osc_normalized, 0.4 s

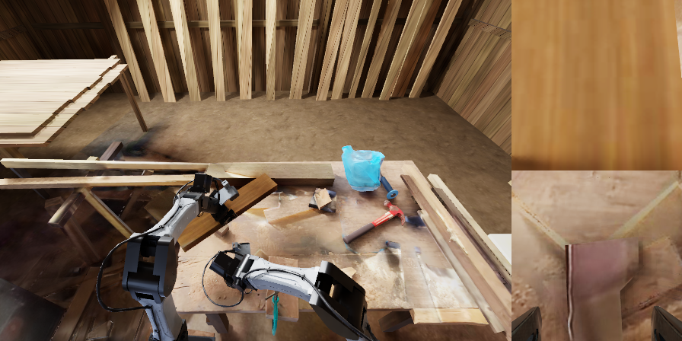R 233 100 56, 43 7 -90, 17 -99 0, 67. L 445 177 145, 44 -45 -78, -76 -65 -5, 85. Camera -81 28 899, 70 5 -71, 6 -100 -1

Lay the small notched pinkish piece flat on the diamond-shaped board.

[-0.005, -0.001, -0.049, 0.000, 0.000, 0.000, -0.34, 0.000, 0.000, 0.000, 0.000, 0.000, 0.000, 0.12]
